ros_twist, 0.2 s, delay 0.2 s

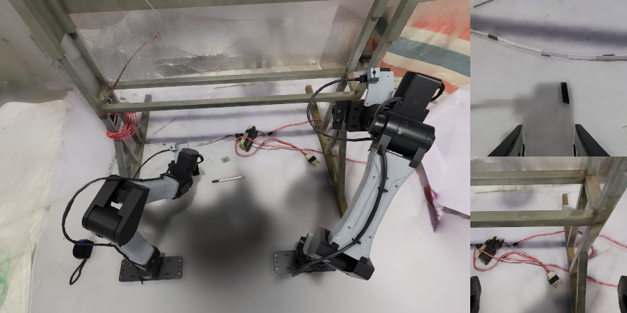R 285 -339 440, 82 0 -57, 0 -100 0, 98. L 379 159 61, 77 16 -62, 19 -98 -1, 35. Camera -138 -32 927, 52 -1 -85, -4 -100 -2

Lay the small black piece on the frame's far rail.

right_twist: {linear: {x: 0.000, y: 0.000, z: 0.000}, angular: {x: 0.00, y: 0.00, z: 0.00}}
right_gripper: {position: 0.098}
left_twist: {linear: {x: 0.025, y: -0.012, z: -0.017}, angular: {x: -0.01, y: -0.07, z: -0.01}}
left_gripper: {position: 0.035}
